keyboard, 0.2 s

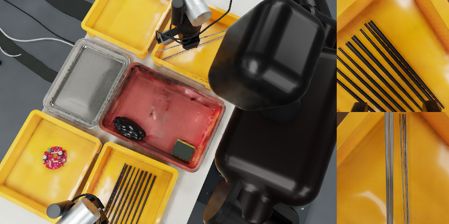R 69 960 501, -2 100 -1, -32 0 95, 4. L -233 950 -121, 0 100 0, -52 0 86, 44. Camera 1104, 0 97 22, 100 0 0

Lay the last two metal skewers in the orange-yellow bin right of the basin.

R> d13 f37 w24 q4 x4
